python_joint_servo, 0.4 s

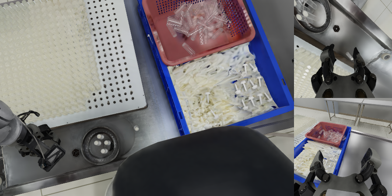R joints -95 -70 150 -119 -13 -47 73, 354 -446 251, 90 36 -25, 37 -93 1, 121. L joints -52 -65 99 -111 82 -10 37, 260 325 74, -27 -21 -94, -60 80 -1, 55. Camera 189 28 936, 17 -4 -98, -21 -98 0
right.servo_j([-1.652, -1.229, 2.610, -2.085, -0.233, -0.828, 1.277])
right.gripper.move(0.121)
left.servo_j([-0.906, -1.138, 1.730, -1.934, 1.424, -0.174, 0.638])
left.gripper.move(0.055)

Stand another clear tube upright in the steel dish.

left.servo_j([-0.986, -1.226, 1.872, -2.177, 2.076, 0.077, 0.079])
left.gripper.move(0.056)
